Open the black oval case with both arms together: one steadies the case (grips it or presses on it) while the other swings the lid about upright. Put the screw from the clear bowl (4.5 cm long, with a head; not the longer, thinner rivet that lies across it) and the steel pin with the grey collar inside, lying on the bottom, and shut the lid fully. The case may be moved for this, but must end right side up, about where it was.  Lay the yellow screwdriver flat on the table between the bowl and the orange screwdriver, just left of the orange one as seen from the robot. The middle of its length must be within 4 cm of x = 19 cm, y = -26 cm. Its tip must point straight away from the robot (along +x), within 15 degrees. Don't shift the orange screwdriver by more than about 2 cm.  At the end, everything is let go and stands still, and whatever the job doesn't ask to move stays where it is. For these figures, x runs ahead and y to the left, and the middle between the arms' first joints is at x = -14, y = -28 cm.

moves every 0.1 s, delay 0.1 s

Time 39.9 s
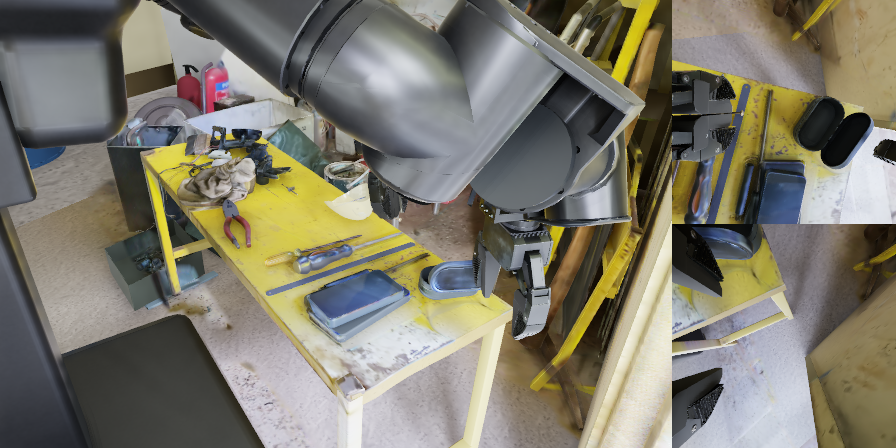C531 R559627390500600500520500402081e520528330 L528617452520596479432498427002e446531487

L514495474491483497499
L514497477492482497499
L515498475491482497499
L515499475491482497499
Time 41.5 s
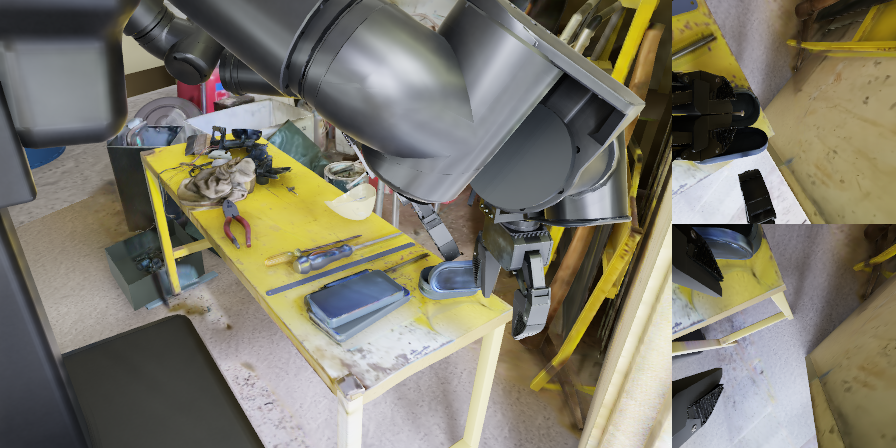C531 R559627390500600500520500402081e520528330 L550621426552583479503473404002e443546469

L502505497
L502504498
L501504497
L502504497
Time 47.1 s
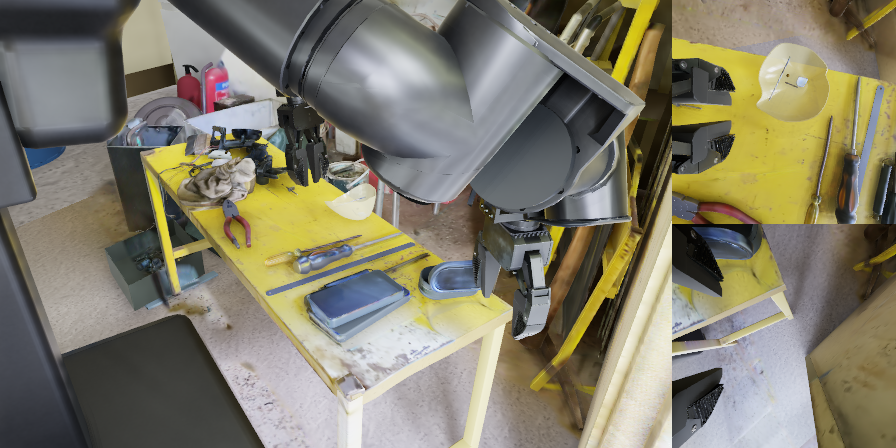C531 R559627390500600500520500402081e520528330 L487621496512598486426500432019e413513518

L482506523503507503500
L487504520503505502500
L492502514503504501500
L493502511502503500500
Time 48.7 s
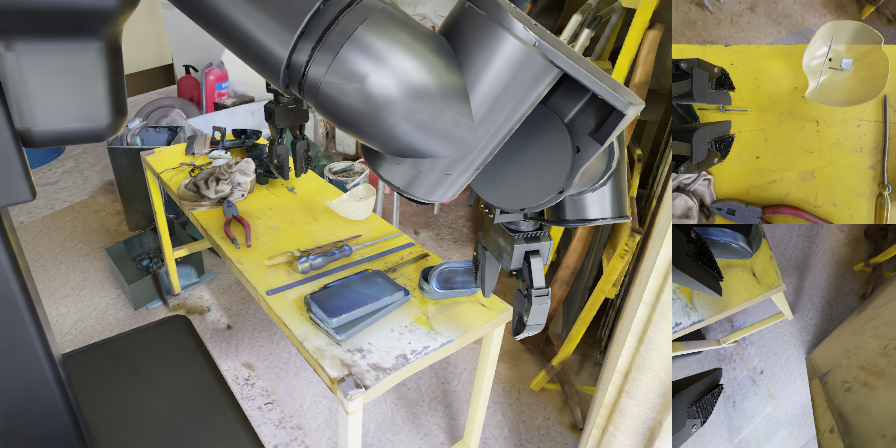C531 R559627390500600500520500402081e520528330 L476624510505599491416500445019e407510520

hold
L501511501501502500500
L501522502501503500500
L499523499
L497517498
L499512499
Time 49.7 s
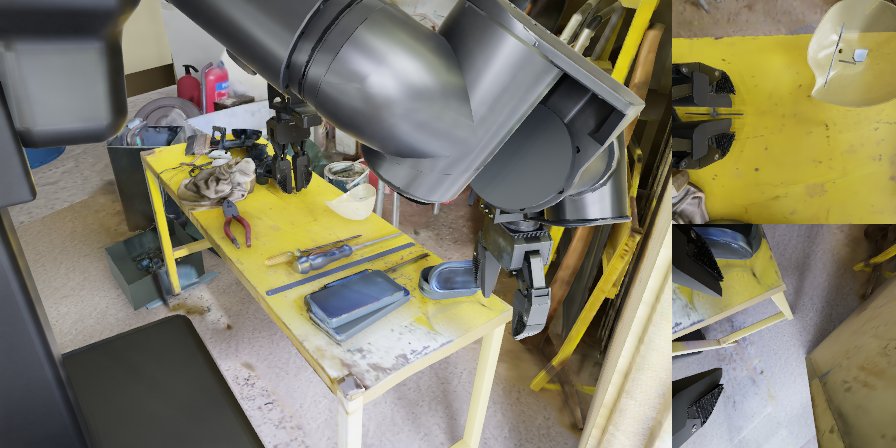C531 R559627390500600500520500402081e520528330 L477633511505600492415501447008e410515518

L499502498
L499501498
L499501498
L504496491
L508491484
L511480482
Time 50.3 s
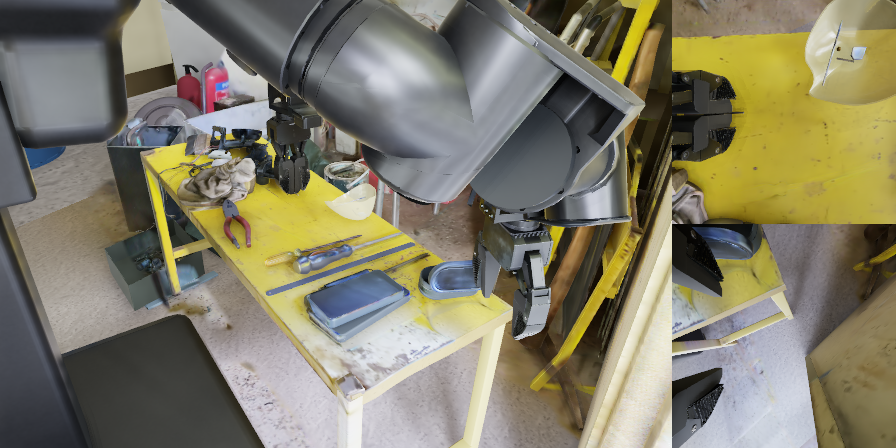C531 R559627390500600500520500402081e520528330 L477633509505600492415500448002e410514518

L513470486
L511470492e496493503
L508475495e494496502
L504487499
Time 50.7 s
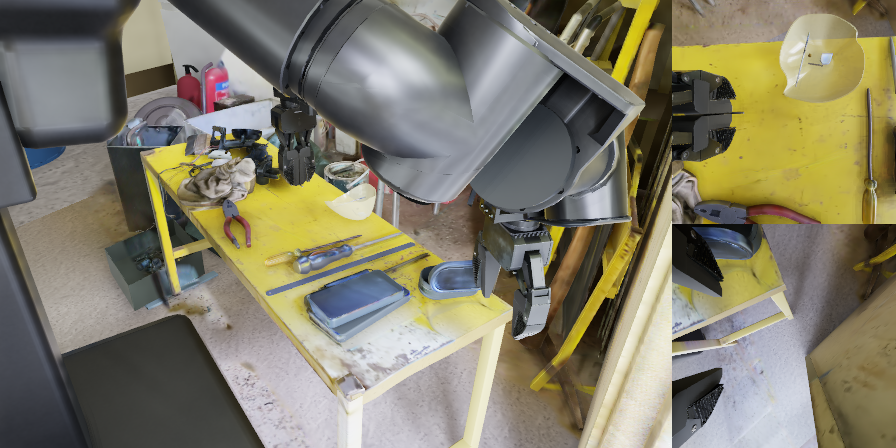C531 R559627390500600500520500402081e520528330 L481624503505600492414500448002e411512518

L502496499
hold
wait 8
L508496488498494498499
L517493476495489497499
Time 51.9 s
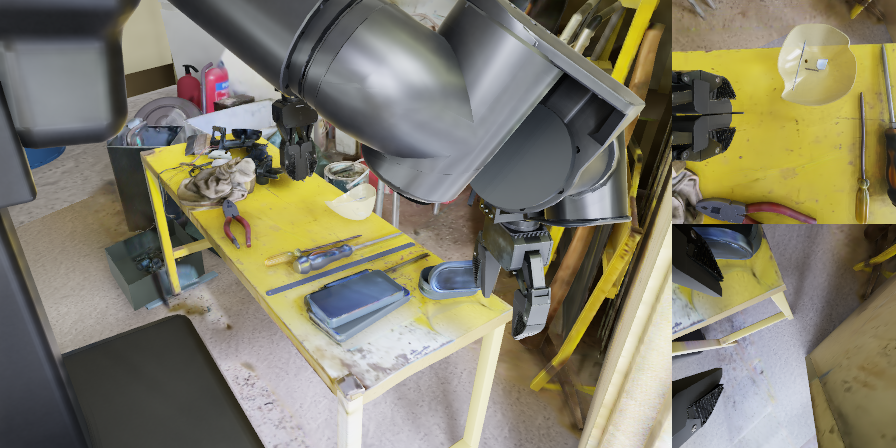C531 R559627390500600500520500402081e520528330 L482621503506600492416501446002e410512519

L517493476495493497499
L517493477496492497499
L519493474495489497499
L520492470494491497499
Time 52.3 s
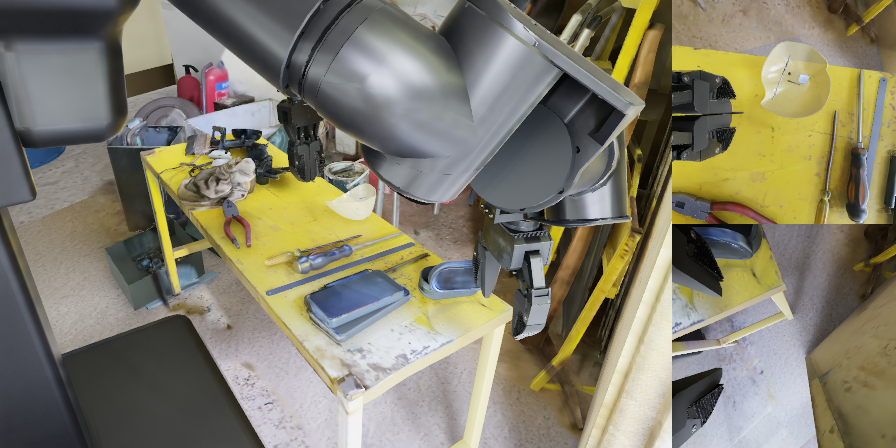C531 R559627390500600500520500402081e520528330 L488619495511599488424501435002e413515517

L520492471494490497499
L521491470494488497499e508522488
L520492471495490497499e507522488
L521493470494489497499
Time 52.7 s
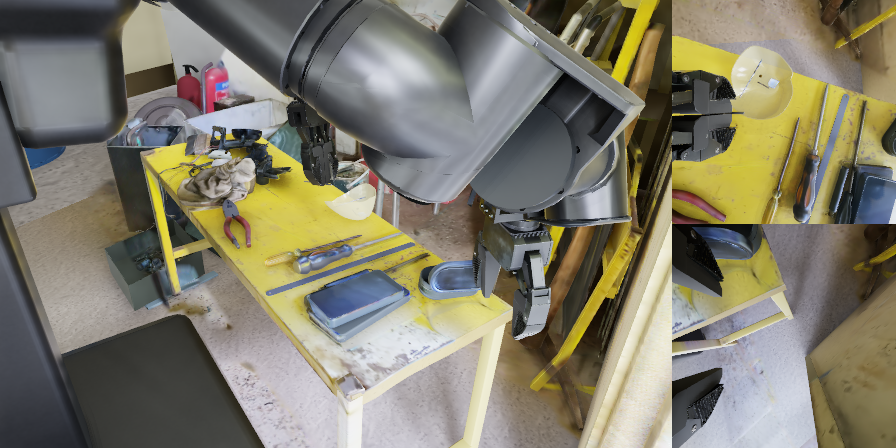C531 R559627390500600500520500402081e520528330 L496616485517597483435498424002e416521513

L522493469494488497499
L521493472494490497499
L520495472494490497499
L523496472495489497499
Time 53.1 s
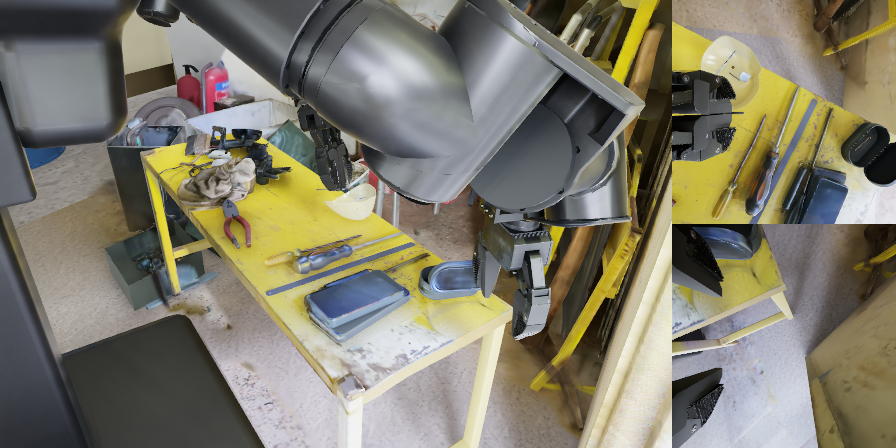C531 R559627390500600500520500402081e520528330 L504613474524595480448495415002e420530508

L522496471494490497499
L523498472494491497499
L525500473495491497499
L527500469495491498499e517512479
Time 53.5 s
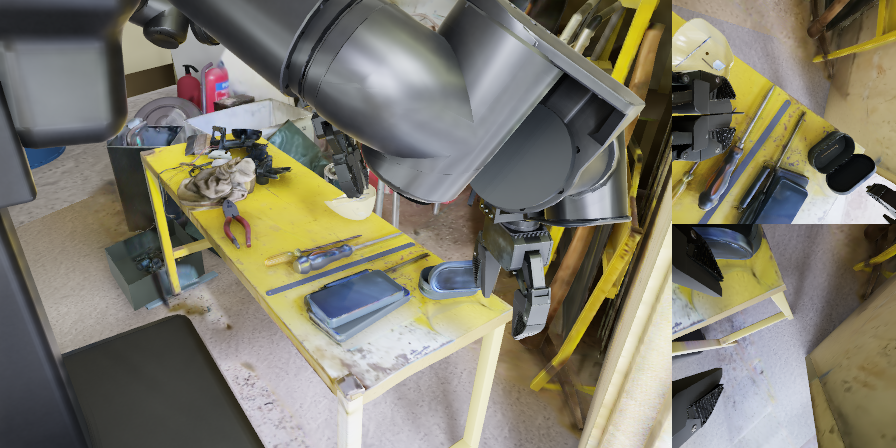C531 R559627390500600500520500402081e520528330 L514612465532592478461492408002e424537500

L516500479496494499499e512503490
L517500482496495498499
L525501480497492497499
L529501470495491497499
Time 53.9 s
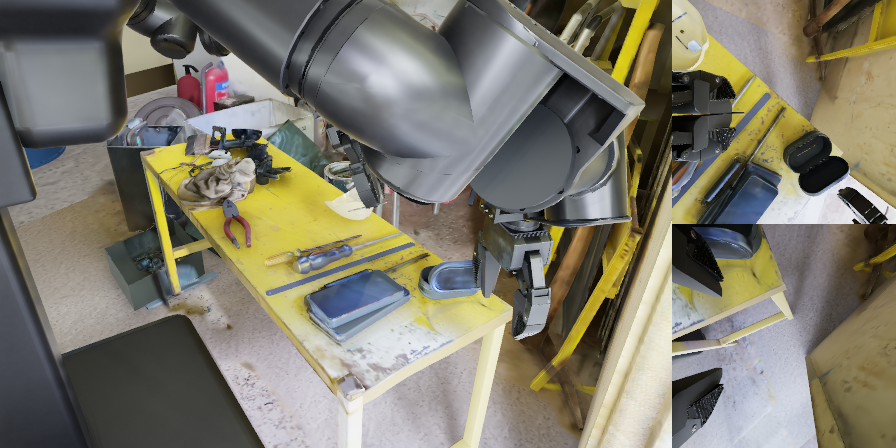C531 R559627390500600500520500402081e520528330 L522613457536591478470489405002e429541493

L518501478496495499499
L518501481497494498499
L524501479496492497499e512502486
L527502469494491497499e514502482
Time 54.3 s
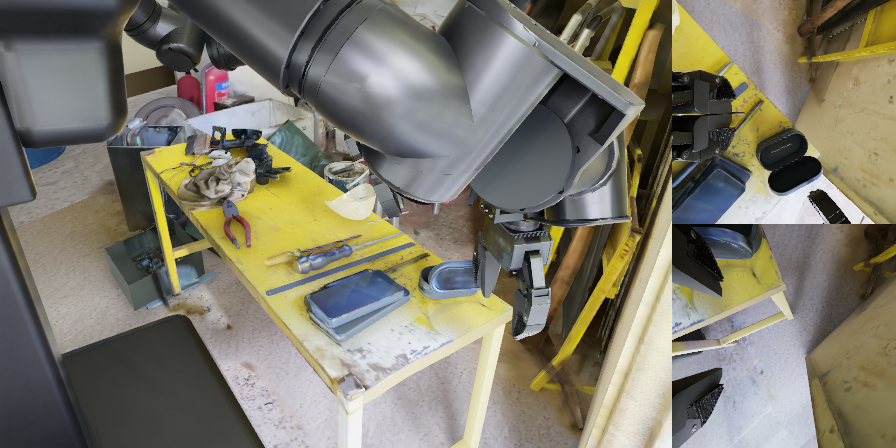C531 R559627390500600500520500402081e520528330 L531614448541588477480485403002e433544485

L517502483498495499499
L519500480497495498499
L524502477496492498499
L528501471495491497499
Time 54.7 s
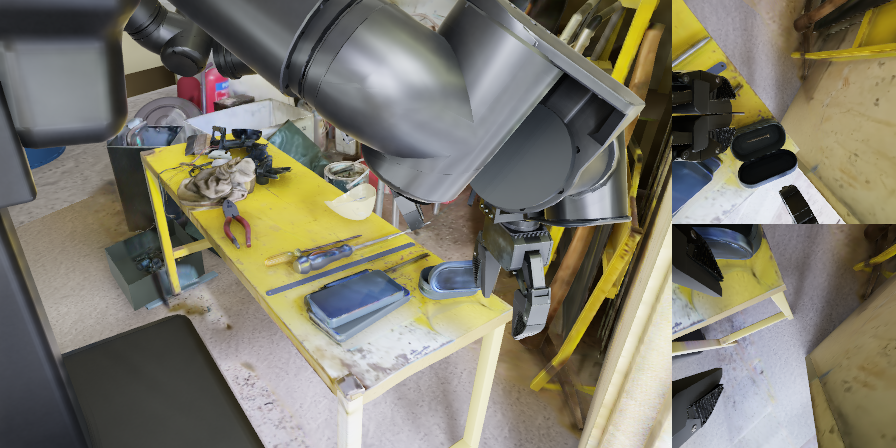C531 R559627390500600500520500402081e520528330 L539615440546586478489481403002e437545479

L517501481497494498499
L516502483497494499499e510497490
L520503482497493498499e512495489
L520502479498494498499
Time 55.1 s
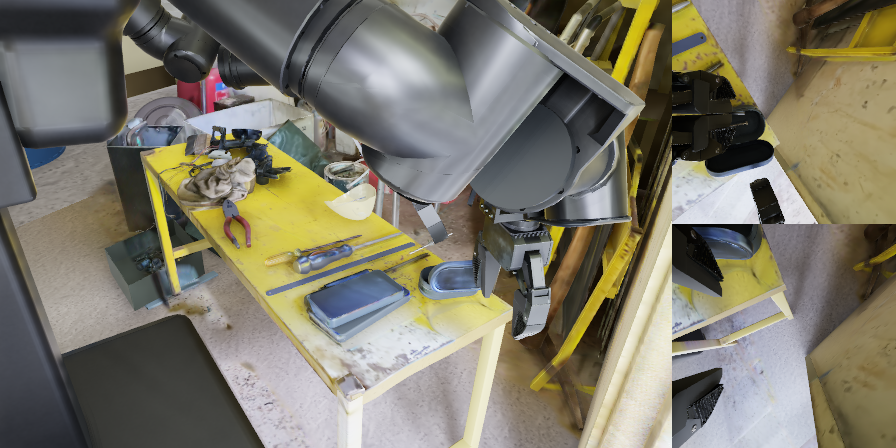C531 R559627390500600500520500402081e520528330 L547616432550584478499476403002e441546472

L513501486498496499499
L508505491
L506508494
L505509494
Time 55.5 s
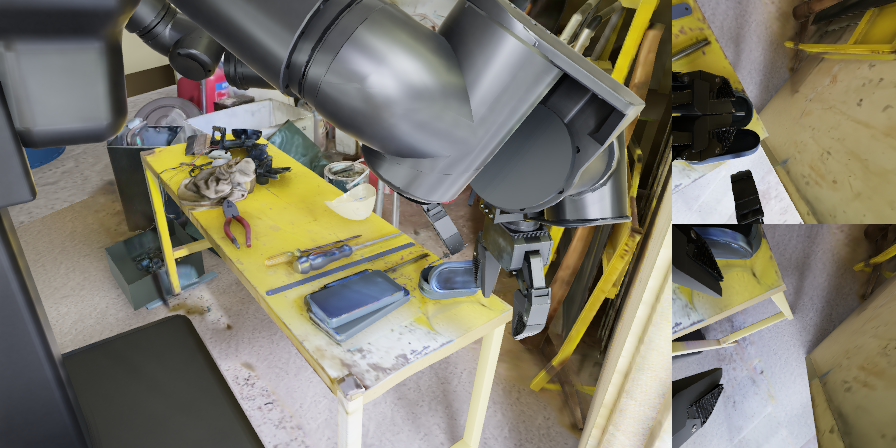C531 R559627390500600500520500402081e520528330 L552618427552583479504473404002e445544470

L504508496
L502506499
L501505499
L502504498
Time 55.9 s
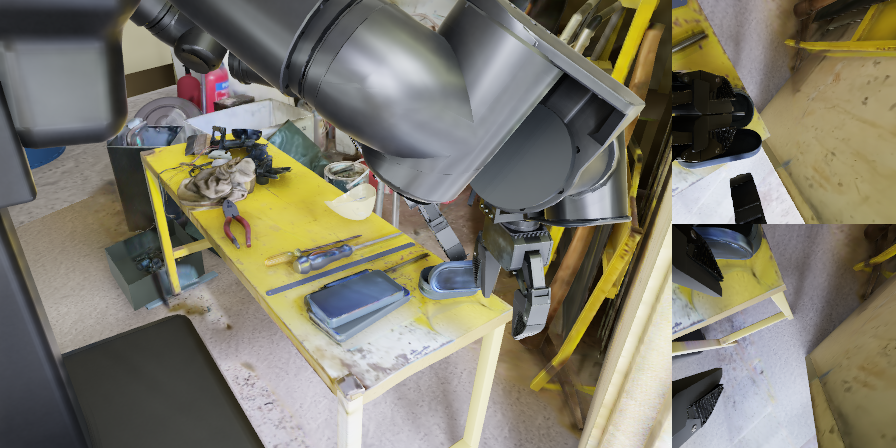C531 R559627390500600500520500402081e520528330 L552622426552583479504473404002e448541471

L502504498
L502504499
L502504499
L502502500
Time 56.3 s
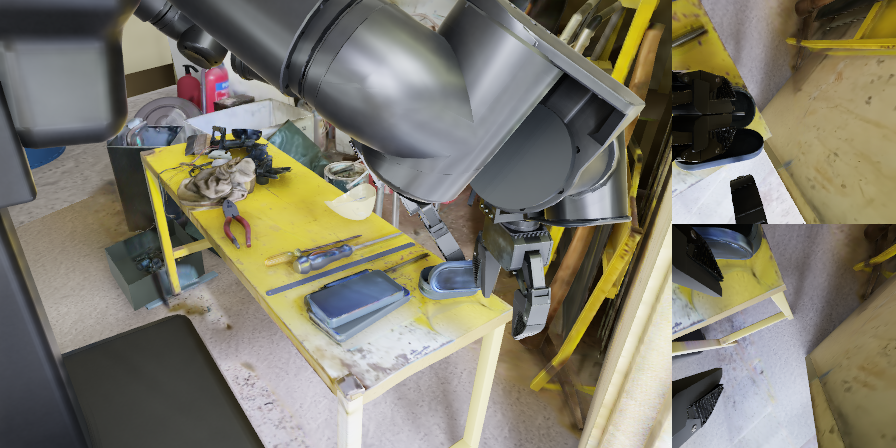C531 R559627390500600500520500402081e520528330 L553624425552583478504473404002e449539471

Le500500500
hold
L502498499
L502498499
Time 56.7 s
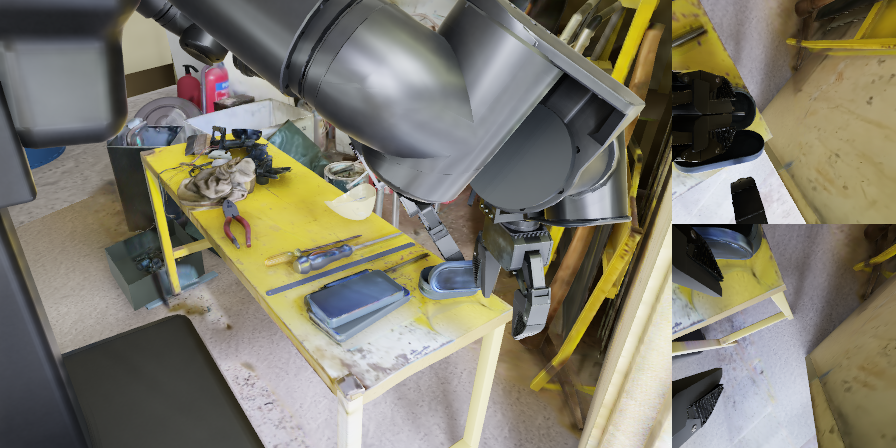C531 R559627390500600500520500402081e520528330 L553625425552583479503473404002e450538472

L502498500e498503498
Le497504498
Le497504498
Le497504498
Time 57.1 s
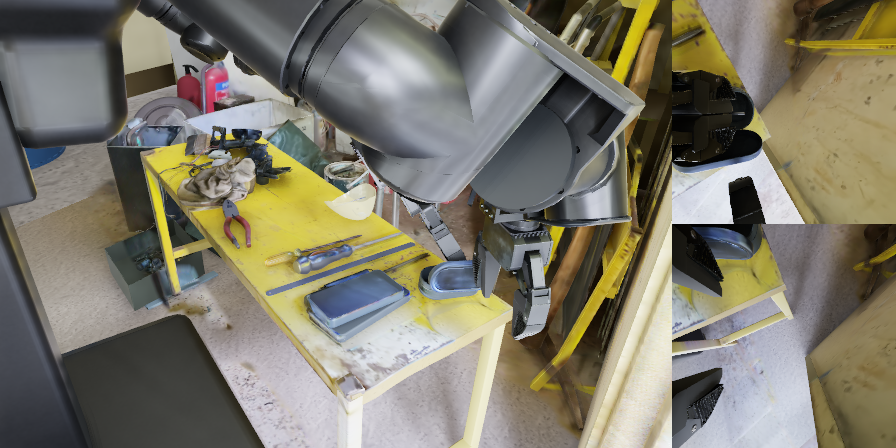C531 R559627390500600500520500402081e520528330 L553624425552583479503473404002e450537472

Le497504498
L499500499500500500514
L500500500500500500509
L500500500500500500506
hold
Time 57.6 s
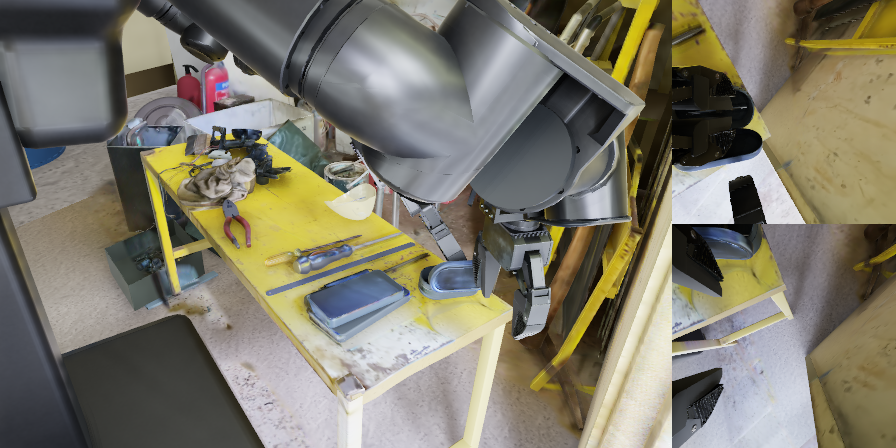C531 R559627390500600500520500402081e520528330 L553624425552582479503473404009e451537472

hold
hold
L491486505
L483471510
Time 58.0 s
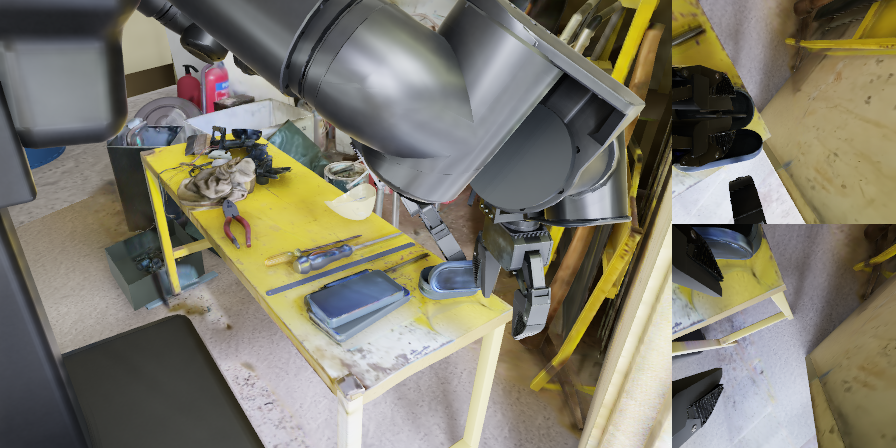C531 R559627390500600500520500402081e520528330 L552623425552583479503474404010e449538474

L469466514
L457468514
L465481509
L481490504
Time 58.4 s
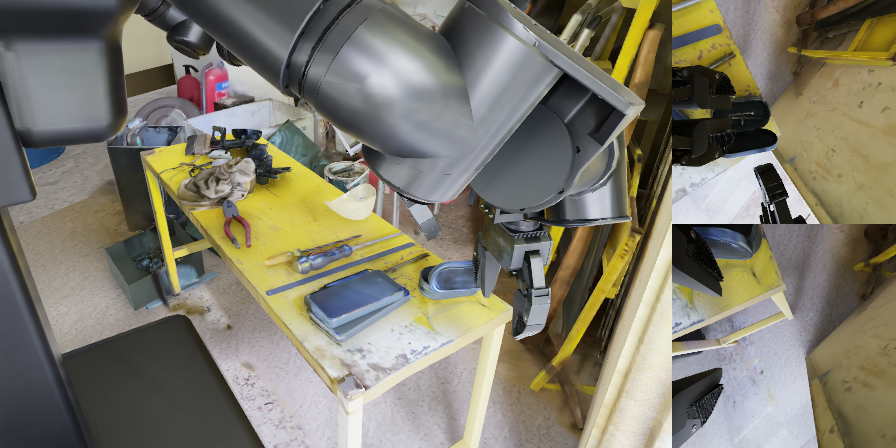C531 R559627390500600500520500402081e520528330 L540611430553583480504474404010e439539487

L490493500
L492496502
L493497502
L494497502
